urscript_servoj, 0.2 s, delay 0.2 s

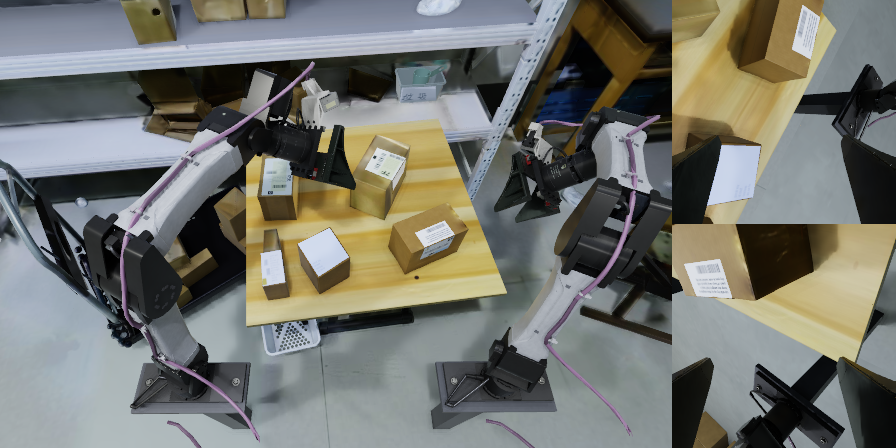R joints -26 114 104 -93 -40 -35, 315 -356 164, 13 64 -75, 13 -76 -63, 87. L joints -28 99 100 -47 39 -10, 319 13 268, 18 -81 -56, -63 -53 56, 86. Camera -169 15 849, 55 0 -84, 0 -100 0
servoj([-0.4485, 1.9891, 1.8216, -1.6168, -0.6933, -0.6063]) # right
rq_move(0) # right
servoj([-0.4908, 1.7282, 1.7501, -0.8229, 0.6789, -0.1729]) # left
rq_move(3) # left

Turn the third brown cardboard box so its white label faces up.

servoj([-0.4909, 1.7297, 1.7546, -0.8256, 0.6864, -0.1757]) # left
rq_move(0) # left
